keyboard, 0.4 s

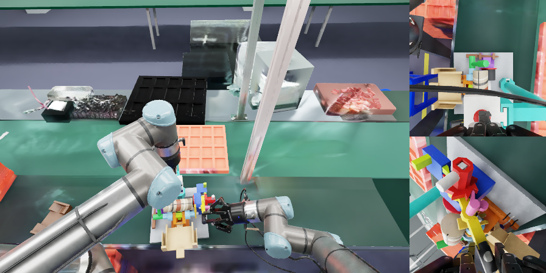R 7 854 355, -88 47 8, 29 65 -71, 30. L -110 658 407, 1 100 0, -9 0 100, 0. Camera 974, 0 73 68, 100 0 0

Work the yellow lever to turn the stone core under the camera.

R> a4 f1 x1 L> s1
